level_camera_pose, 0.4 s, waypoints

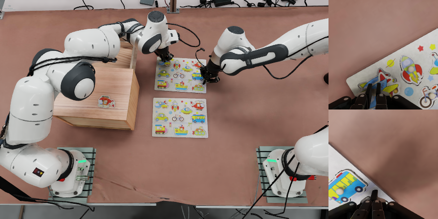R 210 1021 499, -22 95 -23, 70 -1 -71, 0. L -22 1004 641, 8 100 5, 84 -4 -55, 12. Camera 1041, -2 95 31, 100 2 0
R553755375478595477570499429000 L495751410508600505584496445012

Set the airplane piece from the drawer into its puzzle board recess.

R552758375477594477570499428000 L494752412508599509580499440000
